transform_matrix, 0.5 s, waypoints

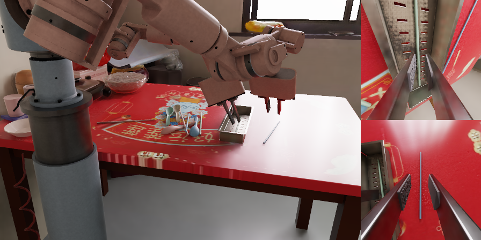R 704 -104 95, 46 26 -85, 52 -85 2, 30. L 611 -7 37, 24 -39 -89, 62 -64 45, 16. Camera -105 -867 493, 45 81 -38, 87 -49 0
right matrix: 0.721 0.521 0.457 0.704 0.450 -0.853 0.263 -0.104 0.527 0.016 -0.850 0.095; gripper: 0.030
left matrix: 0.749 0.619 0.238 0.611 0.657 -0.643 -0.394 -0.007 -0.091 0.451 -0.888 0.037; gripper: 0.016

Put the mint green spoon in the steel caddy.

right matrix: 0.723 0.521 0.454 0.702 0.450 -0.854 0.263 -0.104 0.524 0.014 -0.851 0.093
left matrix: 0.752 0.614 0.238 0.612 0.652 -0.643 -0.402 -0.007 -0.094 0.458 -0.884 0.100; gripper: 0.030
